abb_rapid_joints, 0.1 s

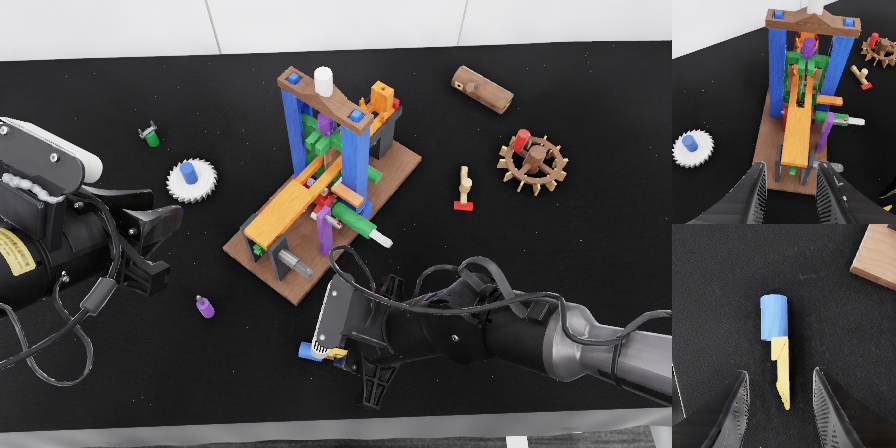R joints 50 89 -46 20 27 -38, 182 -11 52, 13 46 -88, 96 -28 0, 34. L joints -32 54 -61 -3 49 3, 243 154 284, 64 -45 -62, -55 -84 5, 27. Camera 2 -3 704, 47 0 -88, -4 -100 -2
T_ROB_R: MoveAbsJ [50.4,88.8,-46.2,20.3,26.6,-38.4], vmax, fine, tool0;
T_ROB_R: g_MoveTo 33.8;
T_ROB_L: MoveAbsJ [-31.7,53.8,-61.2,-3.4,49.1,2.6], vmax, fine, tool0;
T_ROB_L: g_MoveTo 26.7;

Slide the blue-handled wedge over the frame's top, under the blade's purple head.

T_ROB_R: MoveAbsJ [50.7,88.7,-45.8,20.4,26.1,-38.4], vmax, fine, tool0;
T_ROB_R: g_MoveTo 34.6;
T_ROB_L: MoveAbsJ [-30.5,51.7,-61.9,-1.8,51.4,1.6], vmax, fine, tool0;
T_ROB_L: g_MoveTo 26.0;
